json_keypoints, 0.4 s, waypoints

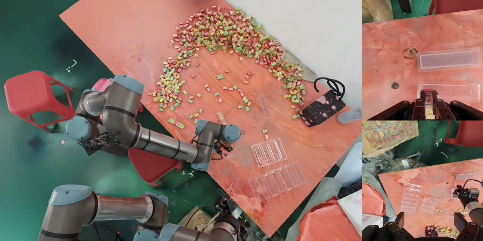R 377 -368 421, 47 0 -88, 1 100 1, 88. L 565 -133 41, 0 0 -100, -3 100 0, 14. Camera 284 -157 1329, 13 19 -97, 83 -56 0
{"right": {"points": [320.2, -368.1, 527.0, 376.1, -421.8, 420.7, 377.0, -314.2, 421.3]}, "left": {"points": [564.5, -133.6, 160.7, 564.3, -116.4, 40.7, 565.2, -150.1, 40.6]}}

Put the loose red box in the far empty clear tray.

{"left": {"points": [560.9, -136.6, 150.8, 561.1, -126.2, 30.8, 561.3, -146.2, 30.7]}}
